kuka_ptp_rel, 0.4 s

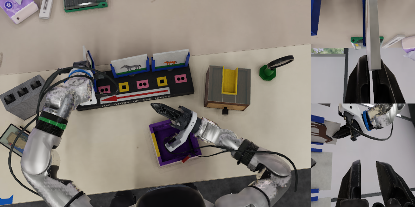R joints -35 -55 52 -10 -54 -6 -34, 291 -6 168, 45 84 28, -35 -13 93, 19. L joints -83 58 -63 22 69 -41 -35, 442 175 148, 71 2 -70, -2 100 0, 5. Camera 70 17 958, 28 -3 -96, -11 -99 0

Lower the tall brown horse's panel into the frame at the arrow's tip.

R: GRIP(20.7)
L: PTP_REL {A1 1.60, A2 -0.54, A3 -0.45, A4 -0.16, A5 1.12, A6 1.80, A7 0.68}
L: GRIP(0.0)
